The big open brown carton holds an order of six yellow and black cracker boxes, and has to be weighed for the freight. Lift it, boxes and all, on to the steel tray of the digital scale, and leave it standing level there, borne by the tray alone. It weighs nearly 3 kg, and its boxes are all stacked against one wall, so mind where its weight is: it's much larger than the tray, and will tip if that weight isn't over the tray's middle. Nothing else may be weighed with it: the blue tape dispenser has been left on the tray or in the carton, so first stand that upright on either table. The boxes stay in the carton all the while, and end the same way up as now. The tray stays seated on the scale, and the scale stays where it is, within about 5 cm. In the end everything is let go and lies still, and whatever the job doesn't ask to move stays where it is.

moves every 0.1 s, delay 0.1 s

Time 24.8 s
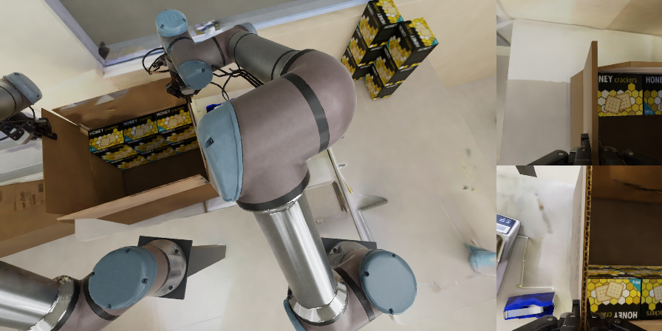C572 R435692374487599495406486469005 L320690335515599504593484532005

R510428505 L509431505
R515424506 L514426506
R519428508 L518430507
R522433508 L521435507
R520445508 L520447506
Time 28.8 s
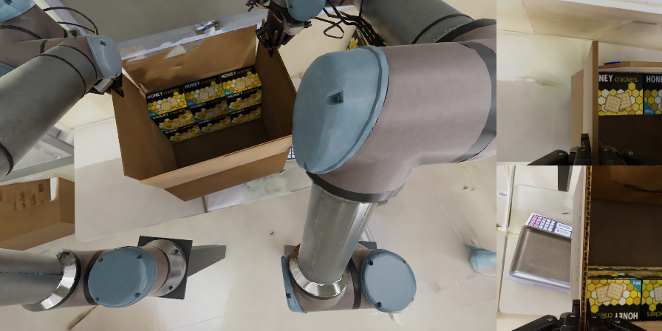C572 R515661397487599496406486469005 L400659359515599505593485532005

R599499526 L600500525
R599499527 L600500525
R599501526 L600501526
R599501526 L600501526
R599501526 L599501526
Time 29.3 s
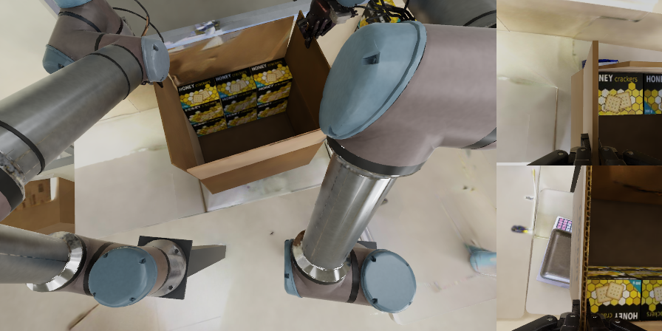C572 R545660405487599496406486469005 L429659367515599505593485532005

R598501526 L599501526
R591501524 L592501524
R584501522 L585502522
R570504518 L571504518
R558507515 L559507514
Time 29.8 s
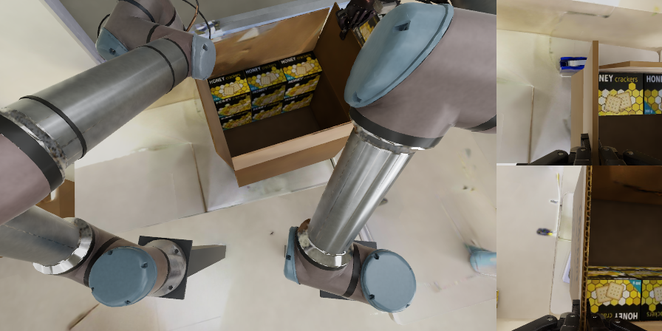C572 R572660413487599496406486469005 L456659374515599505593485532005

R542512511 L543512510
R530516508 L531516507
R519519505 L520518505
R511520503 L512520503
R506516502 L507516502
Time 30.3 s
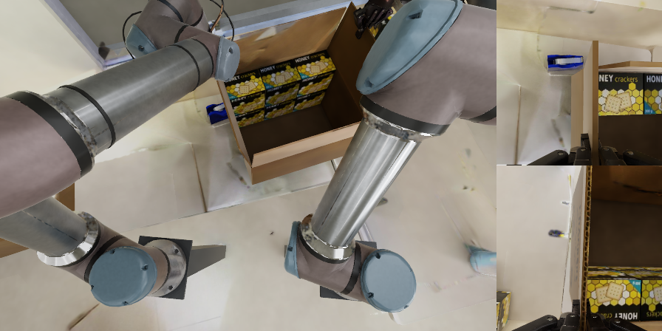C572 R582664416487599496406486469005 L467663377515599505593485532005

R503512501 L504512500
R501509500 L502508499
R501506500 L502505499
R500504500 L501504499
L501503499
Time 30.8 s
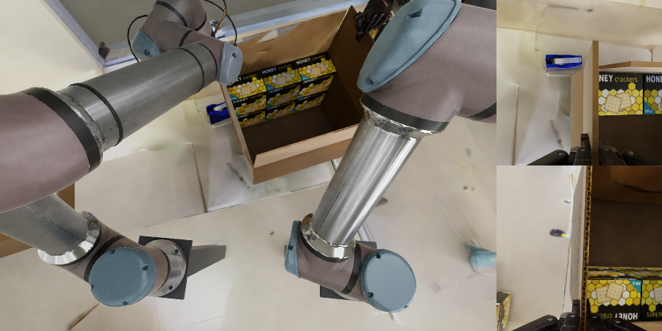C572 R583667416487599496406486469005 L468665377515599505593484532005

L501503499
L501502499
hold
hold
hold
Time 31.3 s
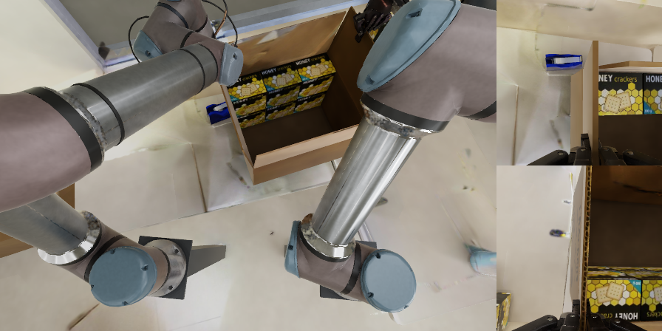C572 R583667416487599496406486469005 L468666377515599505594485532005

hold
hold
R500498500500500500540 L500499500500500500540
R500498500500500500540 L500499500500500500540
R500498500500500500540 L500499500500500500540
R500498500500500500540 L500499500500500500540
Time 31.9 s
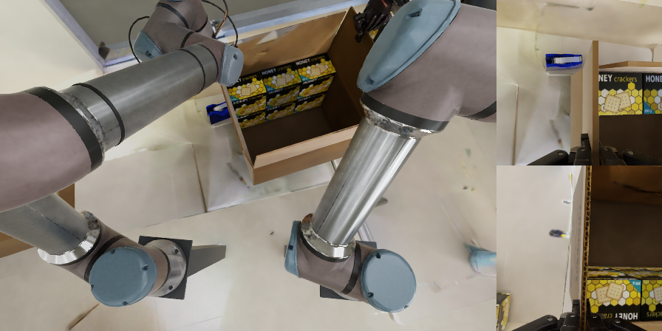C572 R583667416487599496406486469013 L468666377515599505594485532010

R501490500500500500540 L498489500500500500540
R502481500500500500533 L497480500500500500536
R505459501500500500518 L493458499500500500522
R508440502500500500517 L490439498500500500516
R511425503500500500512 L487424497500500500514
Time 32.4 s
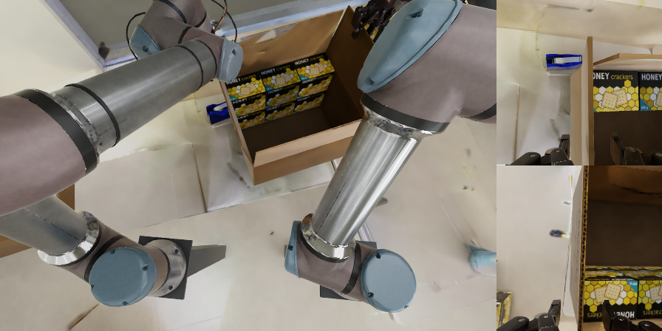C572 R584661416487599496406486469058 L467660377515599505594485532054

R512415503 L486415496500500500507
R511424503 L487423496
R509435502 L489434496
R507456501 L492455497
R504473500 L494472498
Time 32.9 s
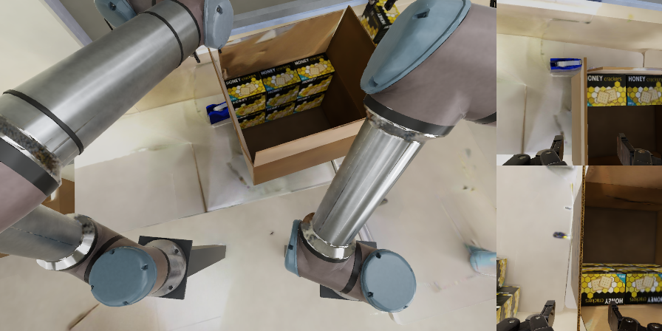C572 R587638417487599496406486469062 L464637376515599504594485532061

R503486500 L496485499
R502494500 L498493500
R501497500 L499497500
hold
hold
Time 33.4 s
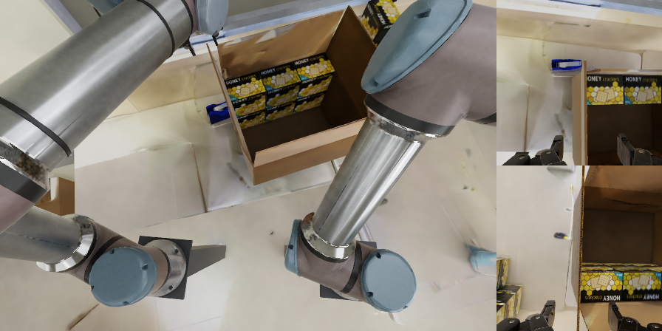C572 R587634417487599496406486469062 L463633375515599505594485532061

L500503500
L500503500
L500503500
L500503500
hold
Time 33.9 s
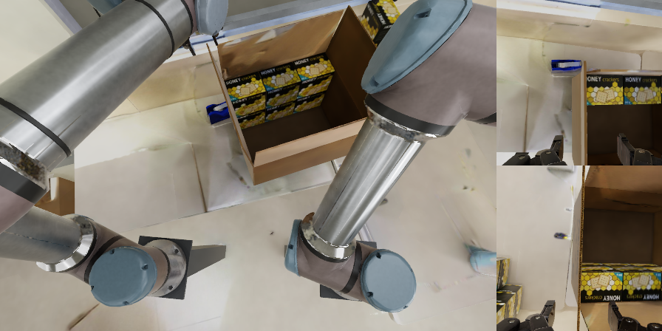C572 R587634417487599496406486469062 L463633375515599505594485532061

hold
hold
hold
hold
hold
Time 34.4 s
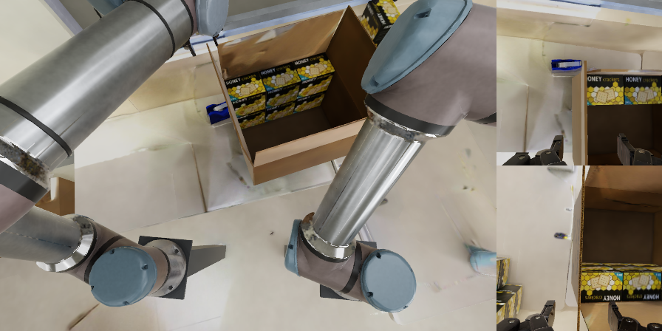C572 R587634417487599496406486469062 L463634375515599505594485532061

hold
hold
hold
hold
hold
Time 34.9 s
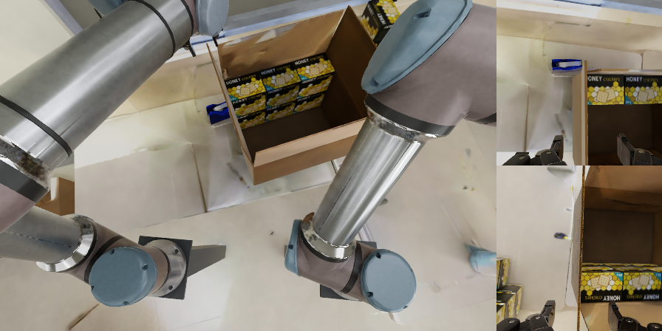C572 R587634417487599496406486469062 L463634375514599504594485532061

hold
hold
hold
hold
hold
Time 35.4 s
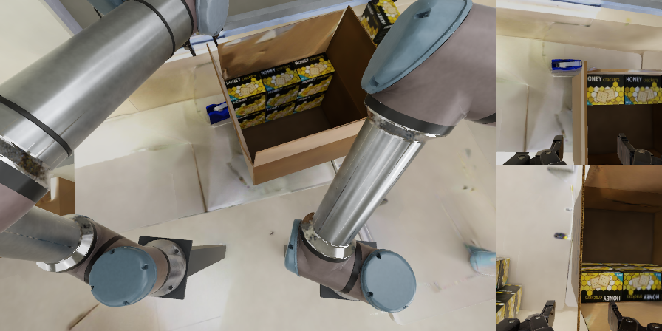C572 R587635417487599496406486469062 L463634375515599505594485532061

done
